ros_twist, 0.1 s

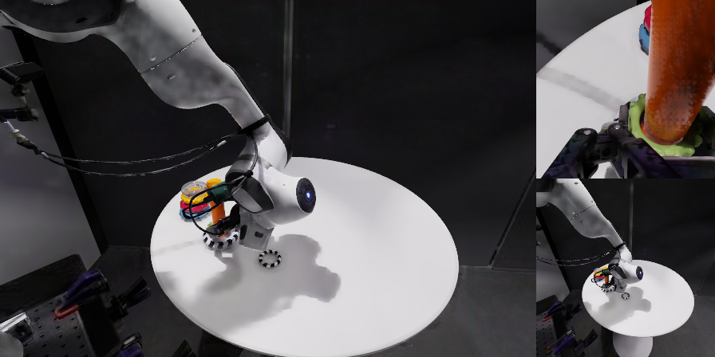R 509 68 52, -14 80 -59, 99 14 -4, 65. Camera 195 -488 541, 59 65 -48, 74 -68 -1

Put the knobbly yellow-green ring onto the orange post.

twist: {linear: {x: 0.000, y: 0.000, z: 0.000}, angular: {x: 0.00, y: 0.00, z: 0.00}}
gripper: {position: 0.051}
